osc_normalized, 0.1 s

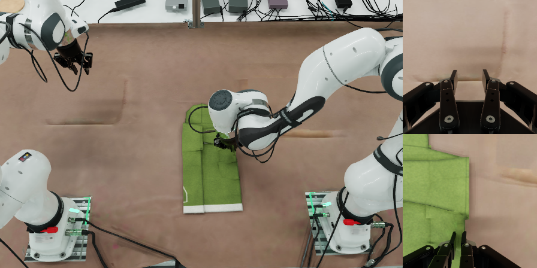R 232 -129 75, 2 -21 -98, -1 -98 21, 11. L 514 453 211, -1 0 -100, -3 -100 0, 42. Camera -233 20 1125, 45 -2 -89, -3 -100 1

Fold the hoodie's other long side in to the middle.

[0.003, 0.076, 0.030, -0.077, -0.019, 0.006, 1.00, 0.000, 0.000, 0.000, 0.000, 0.000, 0.000, 0.05]
